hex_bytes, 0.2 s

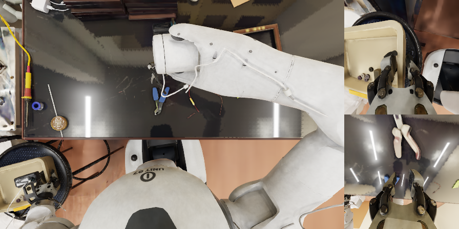R 24 597 150, -2 99 12, 99 1 13, 33. L -511 777 -269, -36 77 53, 93 24 28, 20. Camera 656, 4 100 -1, 100 -4 0

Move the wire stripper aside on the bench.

6ED7A1801799842A84B89800800800800800800FFF
